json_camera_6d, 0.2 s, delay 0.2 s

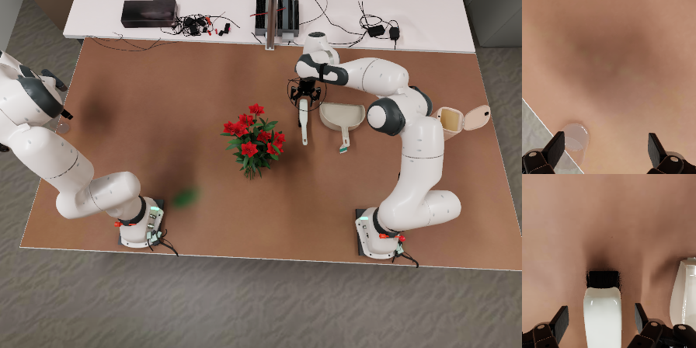R 213 -348 1359, -2 60 80, 100 3 0, 75. L -898 -280 1231, 1 31 95, 78 59 -20, 88. Camera 1227, 1 -31 -95
{"right": {"position": [0.213, -0.348, 1.359], "rotation": [0.025, -0.800, 0.600, 0.999, 0.034, 0.004], "gripper": 0.075}, "left": {"position": [-0.898, -0.280, 1.231], "rotation": [0.623, -0.744, 0.240, 0.782, 0.589, -0.204], "gripper": 0.088}}

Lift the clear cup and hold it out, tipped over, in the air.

{"right": {"position": [0.232, -0.368, 1.304], "rotation": [0.030, -0.797, 0.603, 0.999, 0.038, 0.000], "gripper": 0.076}, "left": {"position": [-0.966, -0.271, 1.239], "rotation": [0.596, -0.762, 0.253, 0.803, 0.567, -0.186], "gripper": 0.089}}
